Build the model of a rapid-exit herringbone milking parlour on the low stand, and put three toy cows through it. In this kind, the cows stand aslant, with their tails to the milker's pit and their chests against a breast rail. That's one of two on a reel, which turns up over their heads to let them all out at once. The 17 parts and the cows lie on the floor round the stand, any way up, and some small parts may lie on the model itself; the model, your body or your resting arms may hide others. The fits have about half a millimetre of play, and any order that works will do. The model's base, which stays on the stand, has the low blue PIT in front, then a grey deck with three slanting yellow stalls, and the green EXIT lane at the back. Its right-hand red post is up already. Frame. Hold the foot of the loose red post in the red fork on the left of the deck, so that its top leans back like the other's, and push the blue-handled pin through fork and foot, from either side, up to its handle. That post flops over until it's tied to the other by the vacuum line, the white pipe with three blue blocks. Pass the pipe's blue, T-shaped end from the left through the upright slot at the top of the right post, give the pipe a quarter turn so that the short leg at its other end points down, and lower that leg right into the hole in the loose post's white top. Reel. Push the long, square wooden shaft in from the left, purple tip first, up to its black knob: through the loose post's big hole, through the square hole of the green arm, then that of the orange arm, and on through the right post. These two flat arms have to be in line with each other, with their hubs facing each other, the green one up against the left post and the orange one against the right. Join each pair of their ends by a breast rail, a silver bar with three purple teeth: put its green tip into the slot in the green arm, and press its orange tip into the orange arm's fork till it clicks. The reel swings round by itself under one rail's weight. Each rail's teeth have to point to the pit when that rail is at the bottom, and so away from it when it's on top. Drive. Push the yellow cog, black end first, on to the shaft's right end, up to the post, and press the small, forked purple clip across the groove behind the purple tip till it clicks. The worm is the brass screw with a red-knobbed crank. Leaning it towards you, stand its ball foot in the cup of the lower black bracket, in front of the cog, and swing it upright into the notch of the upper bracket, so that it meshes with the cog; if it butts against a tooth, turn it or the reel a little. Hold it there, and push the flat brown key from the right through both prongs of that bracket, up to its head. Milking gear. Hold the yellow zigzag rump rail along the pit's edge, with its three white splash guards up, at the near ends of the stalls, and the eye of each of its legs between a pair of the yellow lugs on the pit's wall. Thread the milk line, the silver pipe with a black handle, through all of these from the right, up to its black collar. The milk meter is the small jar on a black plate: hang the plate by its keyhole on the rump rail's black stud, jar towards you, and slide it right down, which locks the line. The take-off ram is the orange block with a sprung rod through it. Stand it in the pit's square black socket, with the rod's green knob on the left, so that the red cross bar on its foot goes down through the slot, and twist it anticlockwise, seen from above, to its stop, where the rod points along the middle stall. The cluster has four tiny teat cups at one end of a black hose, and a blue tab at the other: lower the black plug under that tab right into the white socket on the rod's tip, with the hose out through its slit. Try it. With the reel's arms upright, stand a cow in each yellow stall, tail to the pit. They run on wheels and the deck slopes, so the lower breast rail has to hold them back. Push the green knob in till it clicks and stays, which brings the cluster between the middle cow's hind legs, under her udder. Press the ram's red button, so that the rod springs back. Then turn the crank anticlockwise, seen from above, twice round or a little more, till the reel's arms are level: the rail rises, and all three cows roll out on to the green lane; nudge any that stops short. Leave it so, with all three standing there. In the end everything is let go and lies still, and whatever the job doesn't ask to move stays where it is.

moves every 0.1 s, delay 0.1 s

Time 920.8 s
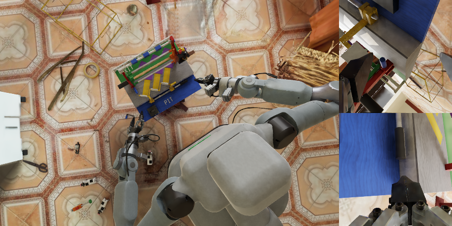C587 R530798313424560526465430562000e669719276 L454797267508558581435565461074e452719121

L471523490495502506500e485490509
L470524489495502506500
L471523488494502506500
L471523488494502506500
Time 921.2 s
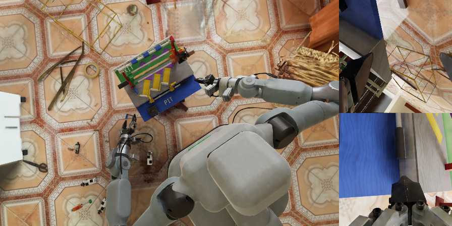C587 R530798313424560526465430562000e669719276 L442806264506564577428556459074e446715125

L471522488495502506500
L470522486494502506500
L470521486494502505500
L470520486494502506500
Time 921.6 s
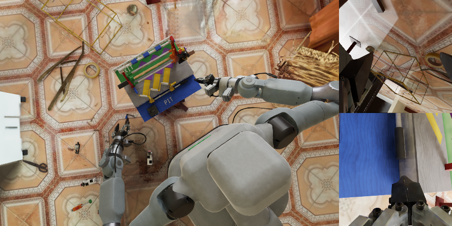C587 R530798313424560526465430562000e669719276 L431814259502570572422546458074e442713128

L470521485494502506500
L471519485494502506500
L469519484494501506500
L470518484494502506500
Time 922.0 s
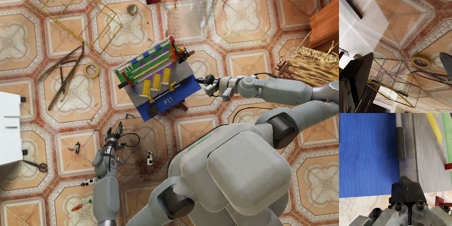C587 R530798313424560526465430562000e669719276 L419821254498575566417536457074e439712131

L470517483494502507500
L470516483494502507500
L471516482494502506500
L470515482494501506500
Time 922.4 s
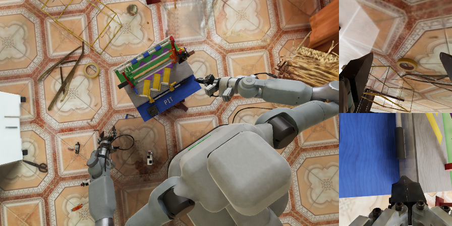C587 R530798313424560526465430562000e669719276 L407828248493580560412524458074e438714133

L471515481493501506500
L471513480494502506500e496501505
L471512480494502506500
L470513478493502507500
